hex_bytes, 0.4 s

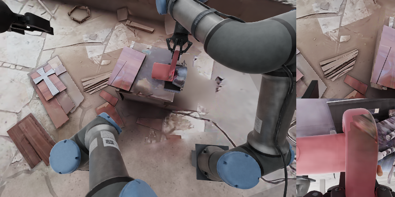R 132 647 433, -18 59 -78, 96 -6 -26, 27. L -347 345 331, 3 89 46, 100 -1 -5, 88. Camera 758, -2 95 31, 100 2 0

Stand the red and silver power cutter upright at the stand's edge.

8327FF8018017C4801FFF800800800800800800000
